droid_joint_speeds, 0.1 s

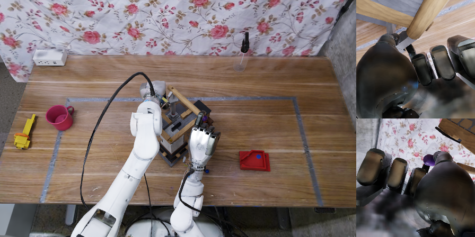R joints -58 1 -39 -85 -93 -58 -38, 575 -86 222, 96 -11 -27, -23 30 -93, 16, tips 3 -158 236, 3 -184 238, 9 -150 145, 31 -152 139, 49 -153 126. L joints 30 2 30 -91 87 31 -51, 678 46 159, 15 -22 -96, 91 42 5, 15, tips -30 159 223, -30 185 222, -17 159 128, 3 163 122, 21 171 111. Camera 109 -12 1041, 49 1 -87, 2 -100 0

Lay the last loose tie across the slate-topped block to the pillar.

[0.00, 0.00, 0.00, 0.00, 0.00, 0.00, 0.00, 1.00, 0.000, 0.000, 0.000, 0.000, 0.000, 0.000, 0.000, 0.000, 0.000, 0.000, 0.000, 0.000, 0.000, 0.000, 0.000, 0.00, 0.00, 0.00, 0.00, 0.00, 0.00, 0.00, 1.00, 0.000, 0.000, 0.000, 0.000, 0.000, 0.000, 0.000, 0.000, 0.000, 0.000, 0.000, 0.000, 0.000, 0.000, 0.000]
